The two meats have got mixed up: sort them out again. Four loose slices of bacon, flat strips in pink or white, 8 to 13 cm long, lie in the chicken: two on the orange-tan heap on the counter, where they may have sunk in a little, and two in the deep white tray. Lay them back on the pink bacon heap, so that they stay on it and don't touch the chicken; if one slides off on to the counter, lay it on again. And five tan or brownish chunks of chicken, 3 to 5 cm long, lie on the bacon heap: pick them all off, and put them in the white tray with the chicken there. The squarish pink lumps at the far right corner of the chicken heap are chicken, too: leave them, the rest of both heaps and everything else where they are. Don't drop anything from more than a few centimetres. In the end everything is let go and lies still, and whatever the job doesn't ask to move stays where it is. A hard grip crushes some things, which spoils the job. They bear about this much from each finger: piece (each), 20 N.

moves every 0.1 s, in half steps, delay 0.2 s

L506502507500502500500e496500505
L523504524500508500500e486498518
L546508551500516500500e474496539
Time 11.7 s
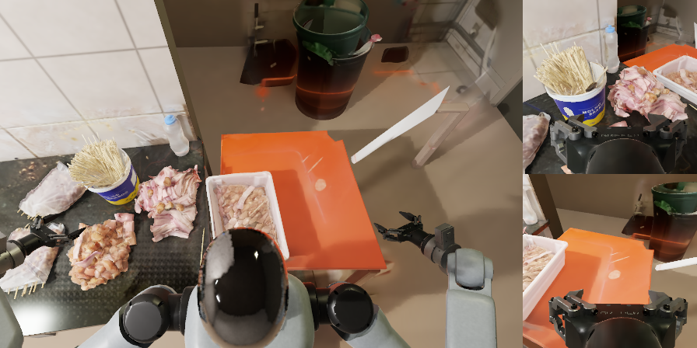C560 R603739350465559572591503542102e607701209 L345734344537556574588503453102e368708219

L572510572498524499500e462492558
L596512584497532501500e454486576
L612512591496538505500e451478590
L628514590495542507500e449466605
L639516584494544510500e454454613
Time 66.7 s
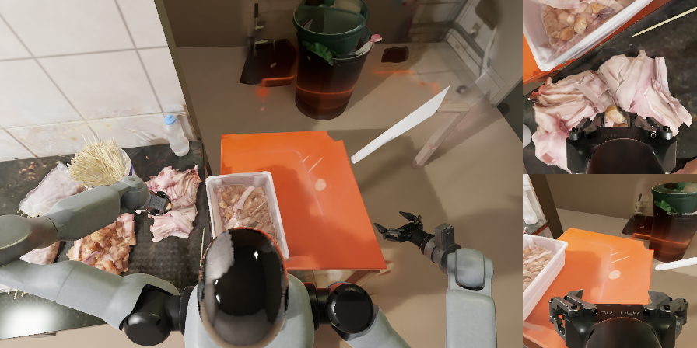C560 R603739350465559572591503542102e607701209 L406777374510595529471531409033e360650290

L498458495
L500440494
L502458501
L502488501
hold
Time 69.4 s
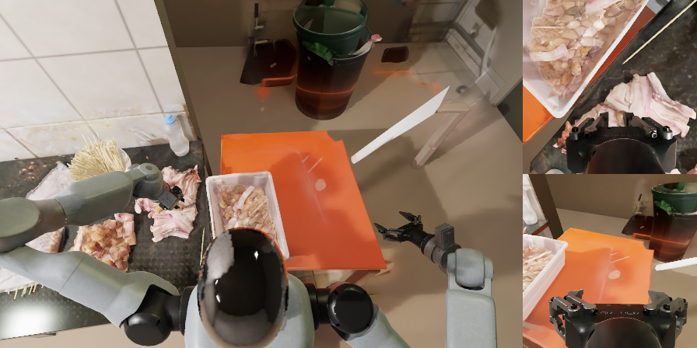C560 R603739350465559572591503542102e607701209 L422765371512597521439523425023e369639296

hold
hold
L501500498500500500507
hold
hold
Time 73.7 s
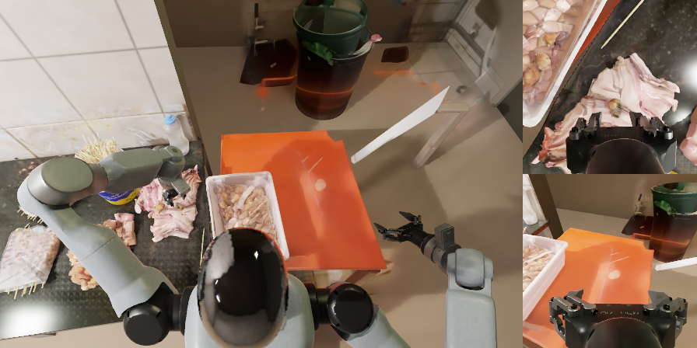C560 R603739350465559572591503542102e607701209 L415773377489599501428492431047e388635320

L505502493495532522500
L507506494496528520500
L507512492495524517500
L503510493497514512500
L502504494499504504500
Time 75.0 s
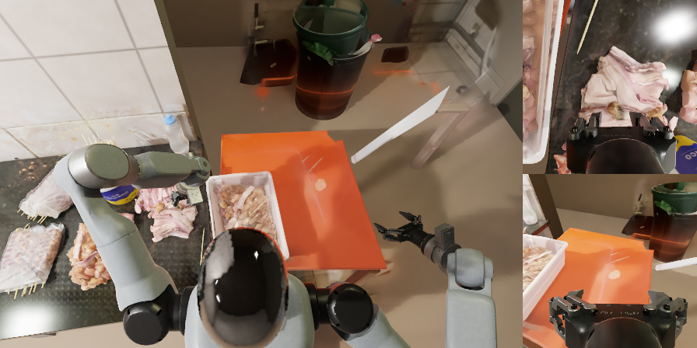C560 R603739350465559572591503542102e607701209 L417775375466594504413470460047e405633330

L491512501
L492510503
L492512503
L493512501
L491512501
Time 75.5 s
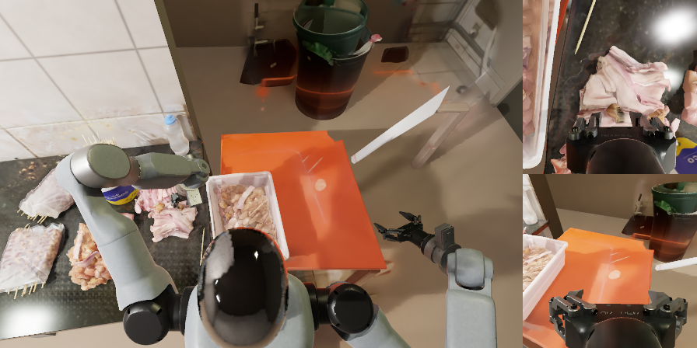C560 R603739350465559572591503542102e607701209 L416778375466594504413470460047e405635331

L490512503
L490512503
L493512501
L493512501
L493510501
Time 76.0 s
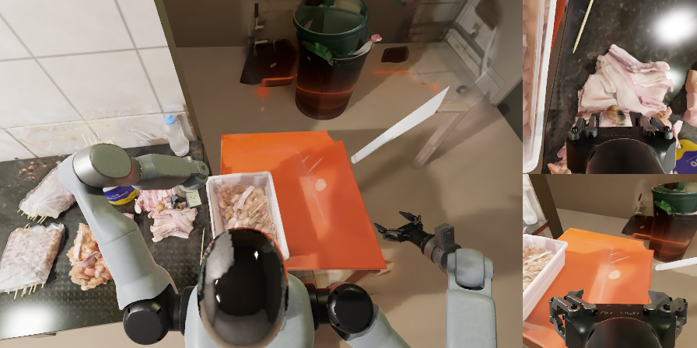C560 R603739350465559572591503542102e607701209 L415781375466594504413470460047e405636332

L492506503
L495502502
L497500503
L497502501
hold
hold
L500500500
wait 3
L500498500500500500495
L503496499500500500495
L501496498500500500494
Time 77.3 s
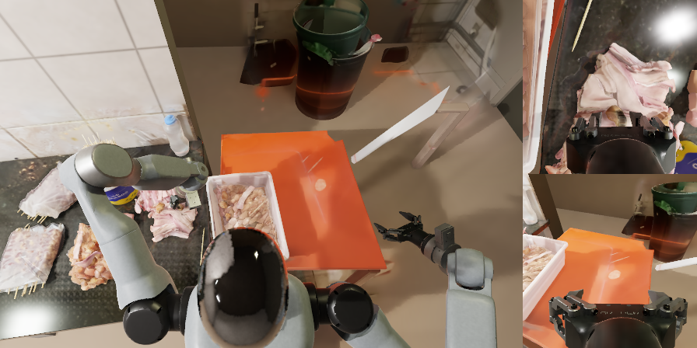C560 R603739350465559572591503542102e607701209 L414782376466594504414470459046e405637333

L500496500500500500494
L500496500500500500494
L500496500500500500494
L500496500500500500494
L501498498500500500494
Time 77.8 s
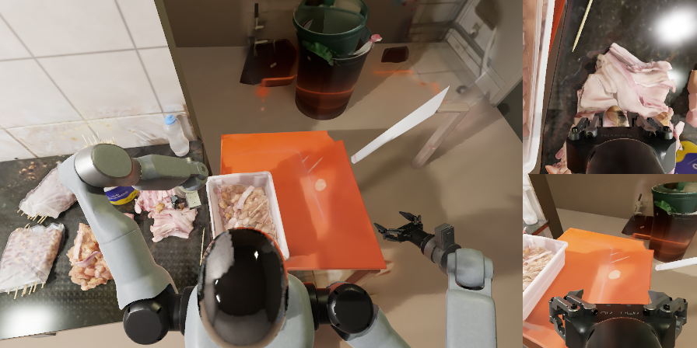C560 R603739350465559572591503542102e607701209 L415782376466594505414471459037e404637333

L501500498500500500494
L501500498500500500494
L500500500500500500494
L500500500500500500494
L500500500500500500494
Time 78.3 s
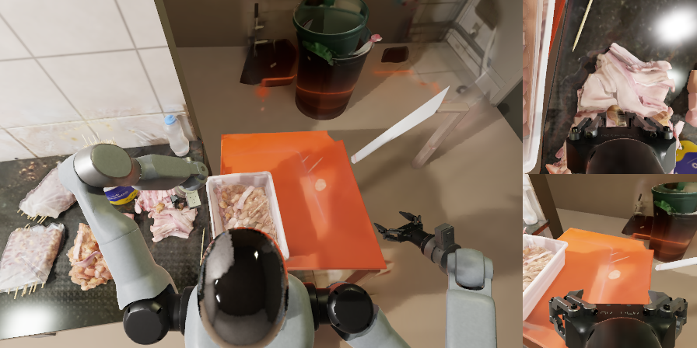C560 R603739350465559572591503542102e607701209 L415782376466594505414471459030e404637333

L500500500500500500495
L500500500500500500507
L503498499
L503494499
L506484500
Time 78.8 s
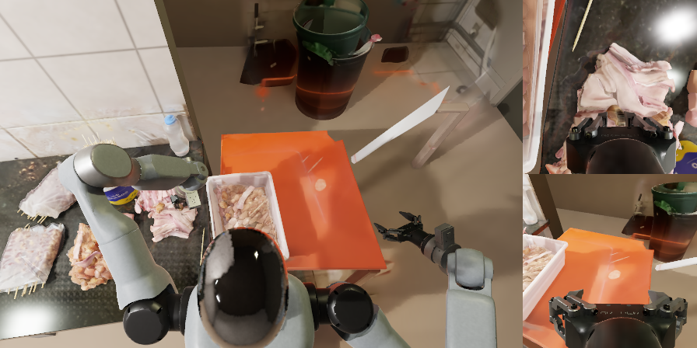C560 R603739350465559572591503542102e607701209 L415782376466594505414471459028e404637333

L511476500
L512456503
L508440501500502500507
L507460505
L500500500
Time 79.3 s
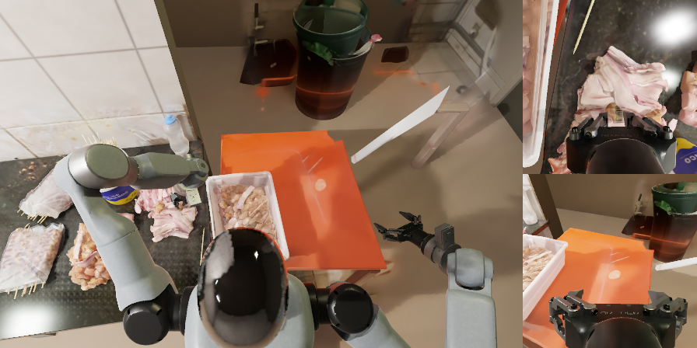C560 R603739350465559572591503542102e607701209 L415777375466594504414470459025e404634330

L500500500500500500507
L499496502
L500494504
L501498503500500500507
L501498503
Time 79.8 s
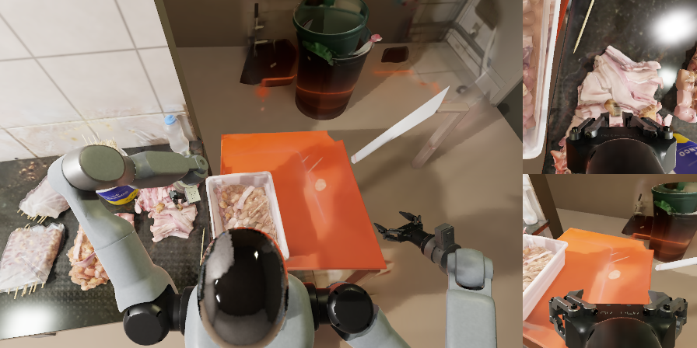C560 R603739350465559572591503542102e607701209 L416772375466594504414470459021e404631328

L502498505
L502498505500500500507
hold
hold
L500500500500500500507
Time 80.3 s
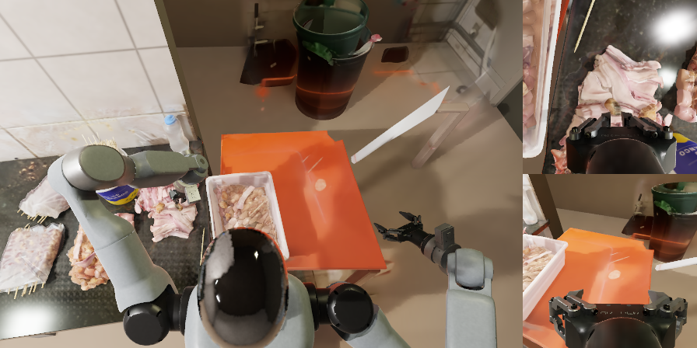C560 R603739350465559572591503542102e607701209 L416772376466594504414470459017e404631328

hold
hold
L500500500500500500507
hold
hold
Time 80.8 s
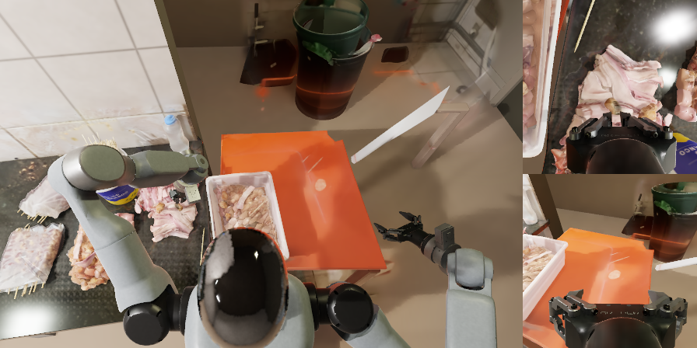C560 R603739350465559572591503542102e607701209 L416772376466594504414470459014e404631328

L500500500500500500507
hold
hold
L500500500500500500507
hold
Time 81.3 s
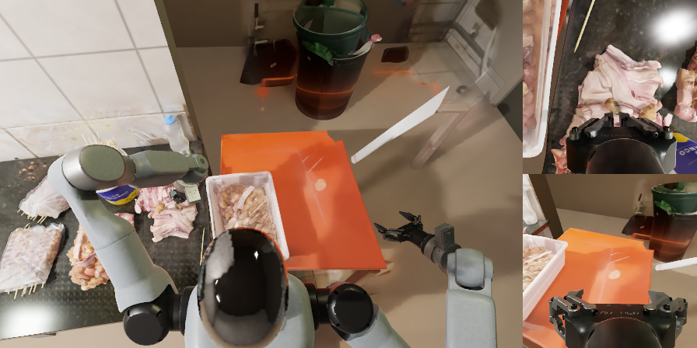C560 R603739350465559572591503542102e607701209 L416772376466594504414470459010e404631328

hold
hold
hold
L498500499503502493514
L496502499504504484500
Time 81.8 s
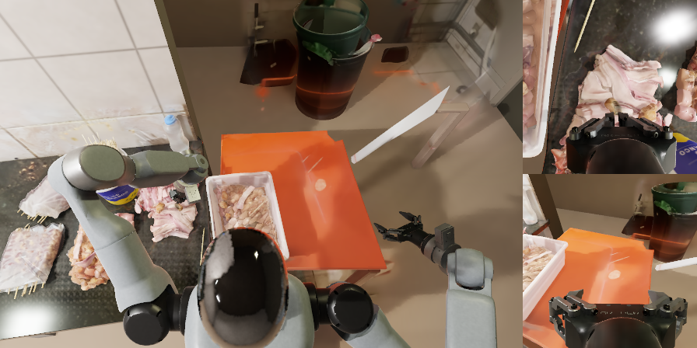C560 R603739350465559572591503542102e607701209 L416772376466594504414470459008e403631327

L490502494505504476500
L490504492507504471496
L489502491508504469500
L491504490509506467504
L490504492509506467511
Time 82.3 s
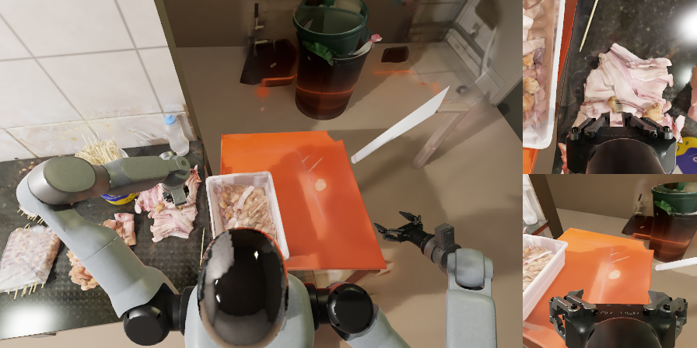C560 R603739350465559572591503542102e607701209 L415772376481598510409487461020e391631319

L491504490506506468509
L492502493506506468510
L491502496509504467507
L487502499509502467510
L488500497509504467507
